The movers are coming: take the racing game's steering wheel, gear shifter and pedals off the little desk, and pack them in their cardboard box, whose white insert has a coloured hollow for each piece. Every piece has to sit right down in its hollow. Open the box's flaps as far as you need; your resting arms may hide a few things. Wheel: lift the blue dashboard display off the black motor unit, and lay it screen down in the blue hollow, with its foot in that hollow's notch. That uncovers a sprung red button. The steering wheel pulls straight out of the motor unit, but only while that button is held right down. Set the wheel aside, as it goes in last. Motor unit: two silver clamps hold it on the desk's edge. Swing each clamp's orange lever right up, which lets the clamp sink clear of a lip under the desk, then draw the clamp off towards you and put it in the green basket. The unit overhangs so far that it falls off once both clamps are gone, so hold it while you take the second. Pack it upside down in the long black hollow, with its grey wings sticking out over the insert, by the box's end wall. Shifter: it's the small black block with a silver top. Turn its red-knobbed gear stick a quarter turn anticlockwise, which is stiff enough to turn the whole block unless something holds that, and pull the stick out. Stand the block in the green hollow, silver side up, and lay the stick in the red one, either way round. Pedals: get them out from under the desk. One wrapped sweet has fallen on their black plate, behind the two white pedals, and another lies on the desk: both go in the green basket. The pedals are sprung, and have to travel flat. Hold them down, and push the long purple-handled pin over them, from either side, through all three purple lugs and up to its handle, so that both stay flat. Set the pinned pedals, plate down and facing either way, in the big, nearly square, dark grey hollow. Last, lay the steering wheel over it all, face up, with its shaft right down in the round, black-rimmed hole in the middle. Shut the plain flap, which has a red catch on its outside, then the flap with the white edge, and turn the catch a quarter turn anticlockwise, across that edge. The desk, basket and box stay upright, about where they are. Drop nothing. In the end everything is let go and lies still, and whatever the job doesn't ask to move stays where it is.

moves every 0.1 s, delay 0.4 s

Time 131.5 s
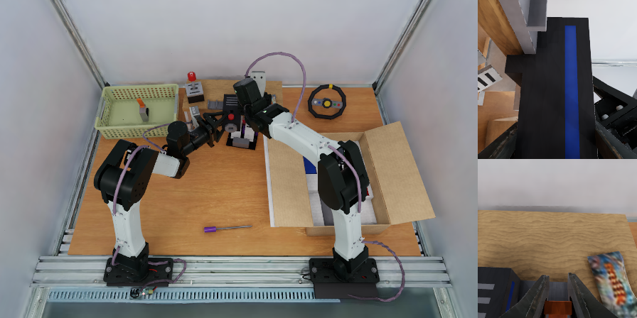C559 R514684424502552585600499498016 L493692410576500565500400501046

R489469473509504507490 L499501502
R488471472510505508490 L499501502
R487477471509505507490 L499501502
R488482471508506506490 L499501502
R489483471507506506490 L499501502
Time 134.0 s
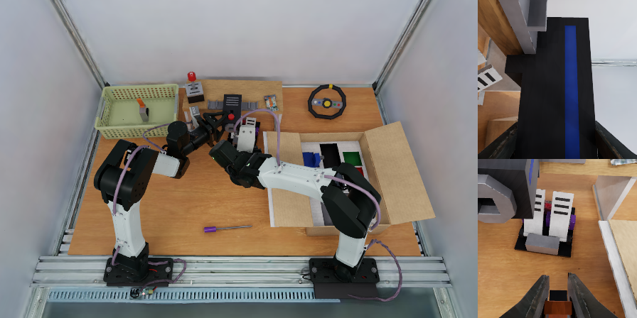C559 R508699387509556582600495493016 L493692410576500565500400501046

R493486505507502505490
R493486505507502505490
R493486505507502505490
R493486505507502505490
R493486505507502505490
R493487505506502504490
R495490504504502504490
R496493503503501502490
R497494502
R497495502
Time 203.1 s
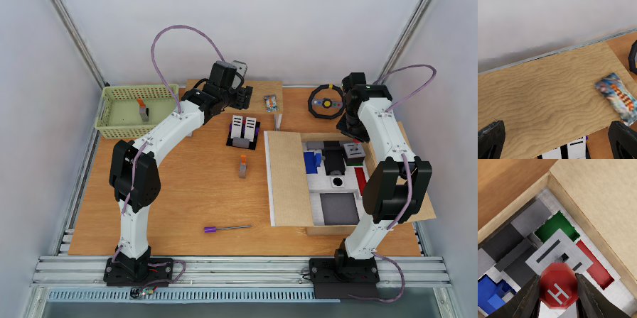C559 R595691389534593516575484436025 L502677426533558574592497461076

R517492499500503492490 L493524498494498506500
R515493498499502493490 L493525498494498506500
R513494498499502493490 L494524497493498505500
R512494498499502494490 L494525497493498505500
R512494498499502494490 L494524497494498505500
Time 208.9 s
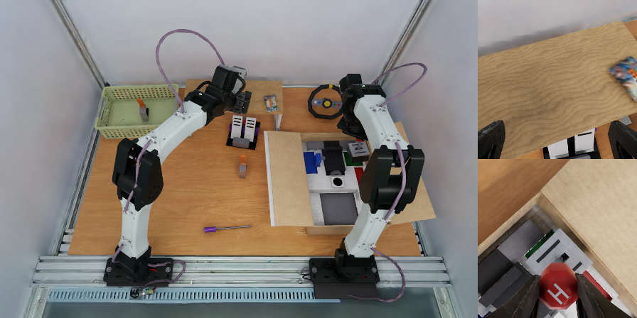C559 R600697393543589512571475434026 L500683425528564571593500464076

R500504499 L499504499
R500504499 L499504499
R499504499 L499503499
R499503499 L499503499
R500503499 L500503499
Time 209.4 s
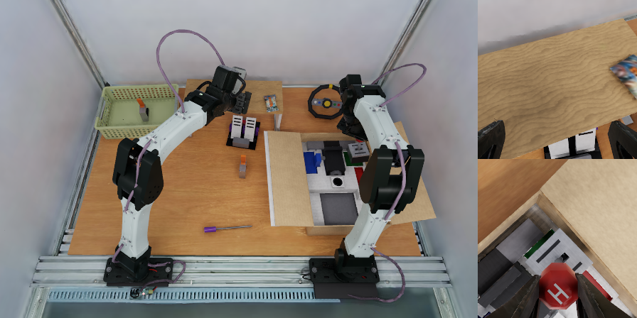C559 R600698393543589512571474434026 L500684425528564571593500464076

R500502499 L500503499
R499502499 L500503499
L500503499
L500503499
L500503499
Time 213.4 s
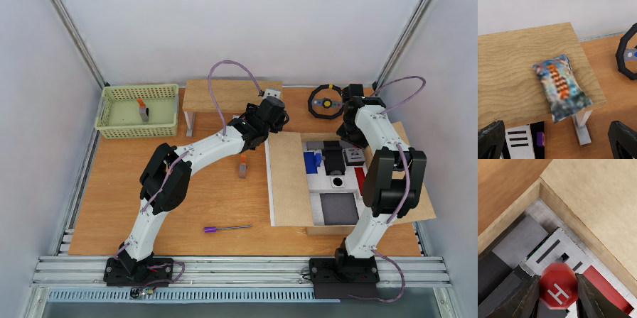C559 R601706392536592517570485430026 L526691417521551583597502474076

R502501500508497508490 L499486504503499497500
R502501500508497508490 L499487504503499497500
R500500502506497506490 L499487504503499497500
R499500503504497505490 L499486504503499497500
R499500504503497504490 L499486504503499497500
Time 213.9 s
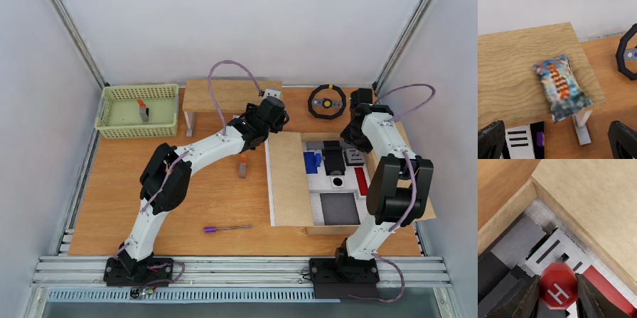C559 R602707391531592523570494429026 L526691417521551583597502475076

R499500504503497504490 L499486504503499497500
R499499504503497504490 L499486504504499497500
R499500504502498504490 L499487504503499497500
R499500504502498504490 L499487504503499498500
R499500504503498504490 L499488503503499498500
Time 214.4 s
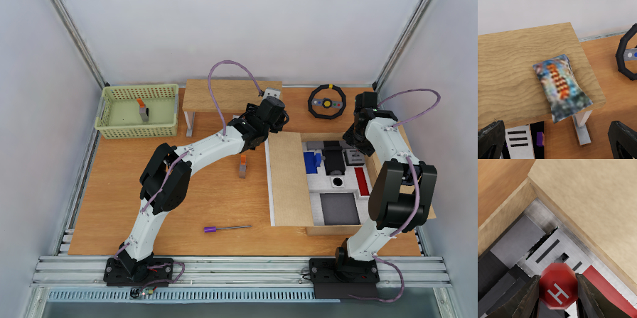C559 R602707390530592526571497429026 L526691417521551583597502475076

R499500504502498504490 L499488503503499498500
R499499504502498504490 L499488503503499498500
R499499504503498504490 L499488503503499498500
R499500504503498504490 L499488503503499498500
R499500504502498504490 L500488503503500498500
R499500504502498504490 L500489503502500498500
R499500504502498504490 L500490502
R499499504503498504490 L499491502
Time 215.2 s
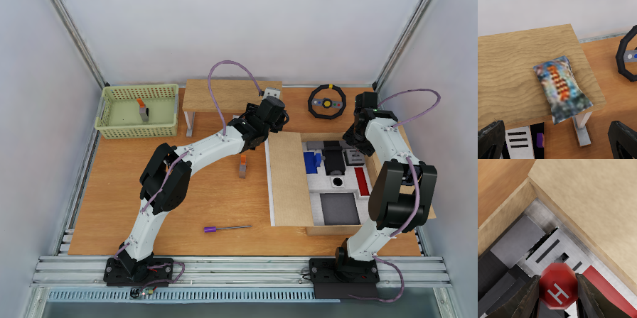C559 R602707390529592526571497429026 L526691417521550584597502475076

R499500504503498504490 L499491502
R498500504502498504490 L499491501
R498499504502498503490 L499491501
R498500504502498503490 L499491502
R498499504502498503490 L499491502
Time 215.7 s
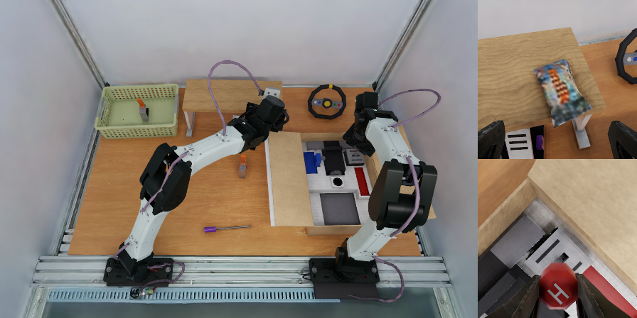C559 R602707390529592526571498429026 L526690418521550584597501475076

R498500504502498503490 L499491502
R498500504502498503490 L499491501
R498499504502498503490 L499491502
R498500504502498503490 L499491501
R499499503501490503490 L504495514502495499500
R499499502501483503490 L508498526502491499500
R499499502501483503490 L508500526501491499500
R499498501501480503490 L504515525498492502500
R499498501500479502490 L497527519495494505500
R499498500500479502490 L497524520495495504500
R499498500500480502490 L497523516496497504500
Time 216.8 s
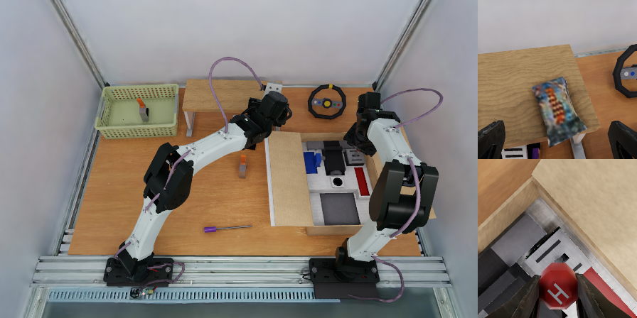C559 R603707390525593528576499435026 L530684424519543588598497480076

R499498500500481501490 L496522511496498503500
R498498500500483501490 L497521507497499503500
R498498500501485501490 L499520506497499503500
R498498500501486501490 L500518506498500502500
R499498500501489501490 L500516505
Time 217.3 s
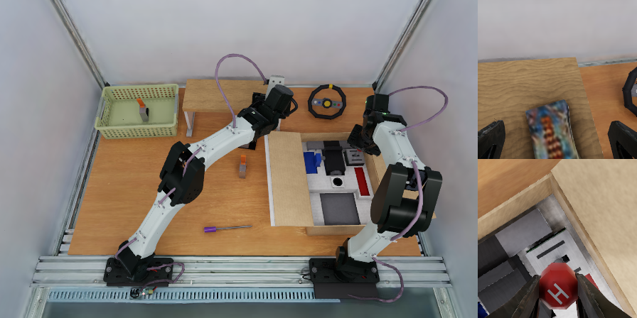C559 R603707390518593532587500451026 L530690431514546588599499485076

R499498500501483502490 L499513503
R499498500501478502490 L499511503
R499498500501473502490 L500511502
R498498500501470501490 L500511502
R498498500501468501490 L500511502
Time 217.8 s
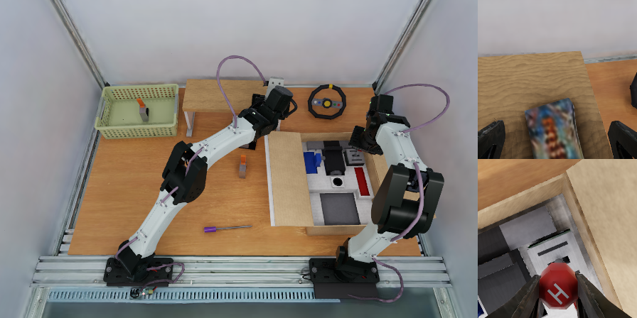C559 R603707390514593533593499463026 L530693432513547588599500486076

R498498500501467501490 L500511502
R498498500501467501490 L500511502
R498498501501466501490 L500511502
R498498502500466501490 L501508501
R498498502500466501490 L501504501
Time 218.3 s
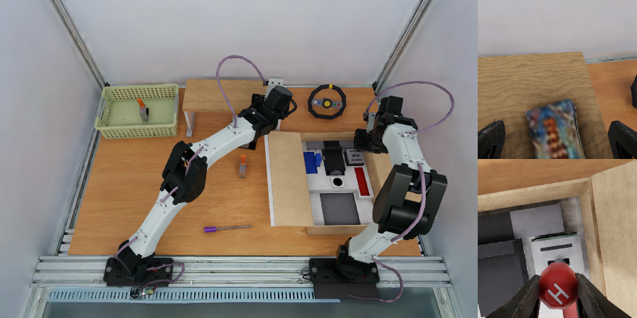C559 R603707390502593536600501492026 L530693432513547588599500486076

R498498502500467502490
R498497502501467502490 L502498500
R498497502501467502490 L502498500
R498497501501467502490 L502499500
R497497501501467502490 L501498500
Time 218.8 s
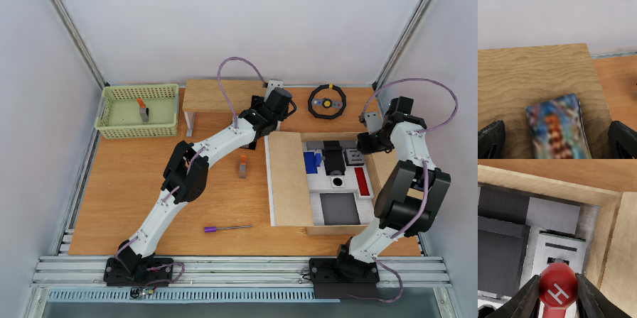C559 R603707390489593535596501527026 L529696432512548587599501486076

R498497501501467502490 L501498500
R498497501501467502490 L502498500
R499497501501467502490 L502498500
R499497500502475503490 L501498500
R499497500502483503490 L502498500
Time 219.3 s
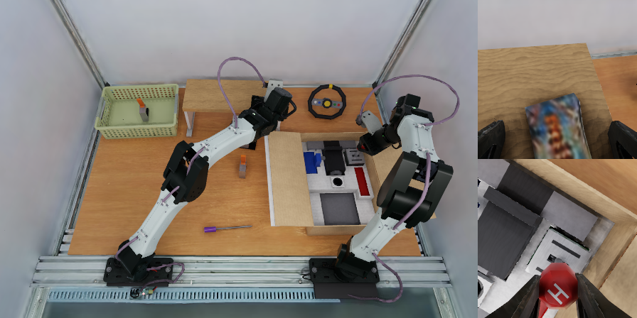C559 R603707390478593528581502558026 L529696432512548587599501486076

R499497500502490503490 L502498500
R499497501501494503490 L502498500
R500497501501496503490 L501498500
R500497500501497503490 L502498500
R500497500501497503490 L501498500
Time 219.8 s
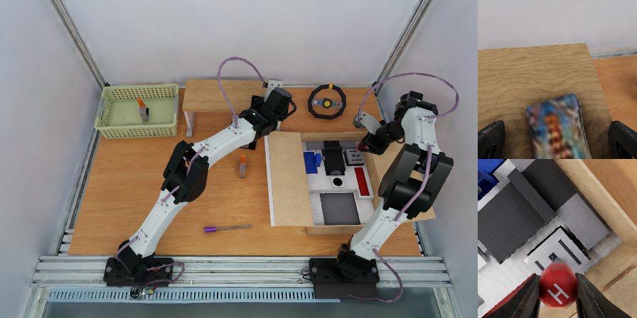C559 R603707391471593521564502577026 L529696432512548587599501486076

R500497500501498503490 L501498500
R500497500501498503490 L502498500
R500497500501498503490 L501498500
R500497500501498503490 L502498500
R500497500501498503490 L501498500
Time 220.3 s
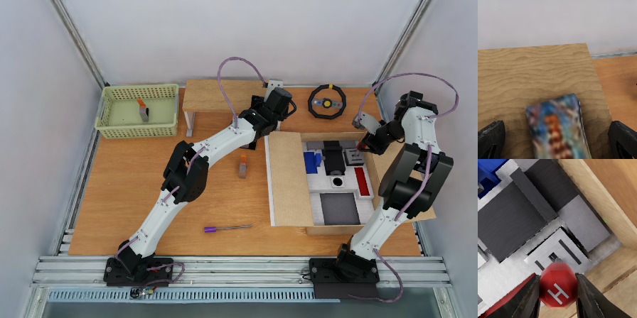C559 R603707391471593521562502578026 L529696432512548587599501486076

R500497500501498503490 L502498500
R500497500500498503490 L501498500
R500497500 L502498500
R499497501 L501498500
R499491500500501501490 L501498500500500500460
R499485500 L502498500500500500460
R499476500501503501490 L502498500500501500460
R499470500501504500490 L501500499499501501477
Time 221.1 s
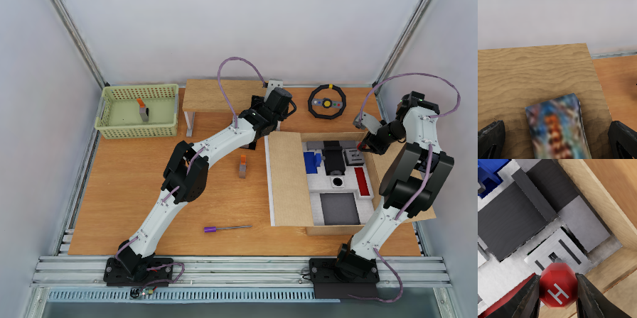C559 R603707391469593521562503579026 L529696432512548587599501486076

R498471500501504500490 L500501499499501501477
R498472500501504501490 L500501499499500501477
R497474500501503501490
R497476499501503501490
R496479499501503501490
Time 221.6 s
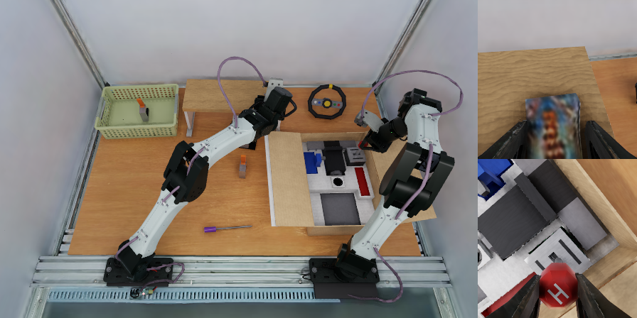C559 R604703391469593520562504578026 L530695433512547587599500486043

R496481499501503501490
R496481499501503501490
R494482498500503502490
R493484497499503502490 L500501498
R493487497499503503490
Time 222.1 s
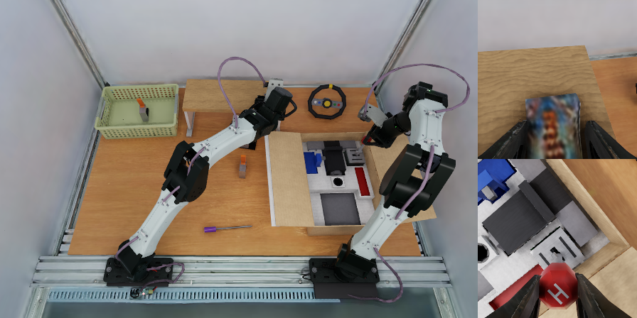C559 R605697392470593522563502578026 L530696433512548587599500486043

R493491497499503503490
R492493497499503503490
R493494497499503503490
R493494498499503503490
R493494498499503503490
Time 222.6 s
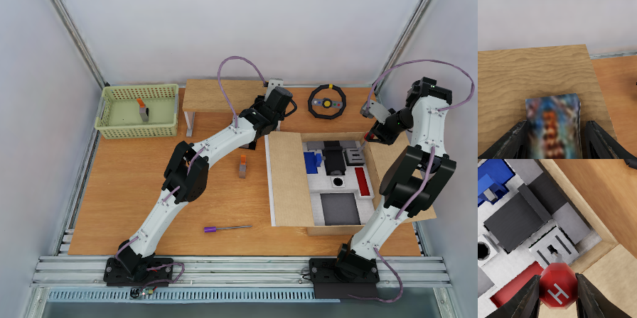C559 R605694392471593522563501578026 L529696433511548587599501486043

R493494498499503503490
R493494498500503503490
R493494498500503503490
R493494499500503502490
R494494499500502502490
R494494499
R493494499
R494494499
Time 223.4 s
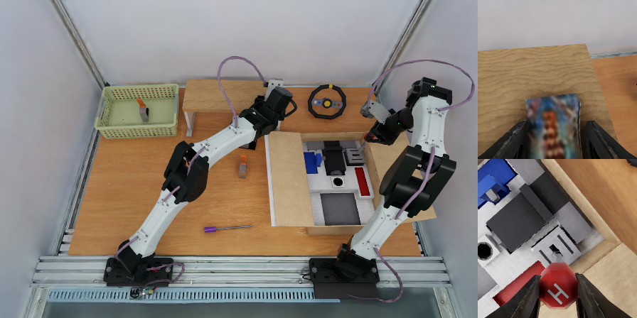C559 R605694391471593522564502577026 L529696433511548587599501486043

R494494499
R494494499
R494494499
R494494499
R494494499
R494494499 L499486493
R494494499 L498472486
R494494499 L486465482499499499490
R494494500 L474457480499498499490
R496494500 L461458481499496498490
R497494500 L453462487499495496490
R498495501 L449473491499494496490
